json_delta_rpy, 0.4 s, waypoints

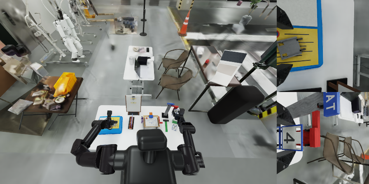R 562 -401 239, 83 -9 -56, -11 -99 0, 56. L 450 358 157, 44 0 -90, 0 -100 0, 77. Camera -81 67 1420, 62 -1 -79, 1 -100 2

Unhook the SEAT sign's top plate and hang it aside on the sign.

{"right": {"position": {"x": 3.5, "y": -0.1, "z": -0.2}, "rotation": {"roll": -0.1, "pitch": 0.0, "yaw": 0.0}, "grip": 0.42}, "left": {"position": {"x": 1.1, "y": -0.2, "z": -0.9}, "rotation": {"roll": -0.1, "pitch": 0.2, "yaw": 0.0}, "grip": 0.76}}
